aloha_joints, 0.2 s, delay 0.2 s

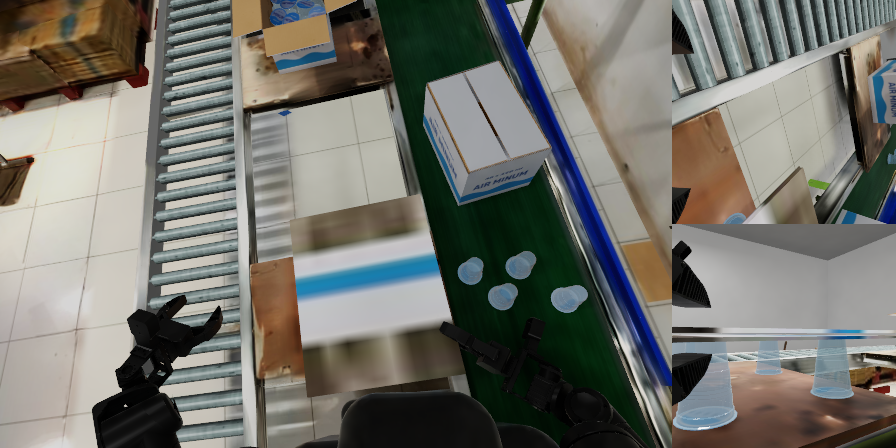R joints 41 -36 4 -113 -96 30 34, 246 -113 96, 60 80 1, 0 1 -100, 37. L joints 27 27 46 -132 15 52 -54, 368 443 185, 76 -31 -56, -37 -93 1, 94. Camera 160 -2 1032, 38 12 -92, -9 -98 -16
[0.469, 0.469, 0.809, -2.295, 0.262, 0.903, -0.940, 1.00, 0.712, -0.633, 0.076, -1.977, -1.676, 0.525, 0.594, 0.39]

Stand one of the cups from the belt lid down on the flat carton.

[0.469, 0.469, 0.809, -2.295, 0.262, 0.903, -0.940, 1.00, 0.741, -0.664, 0.071, -1.976, -1.679, 0.501, 0.623, 0.42]
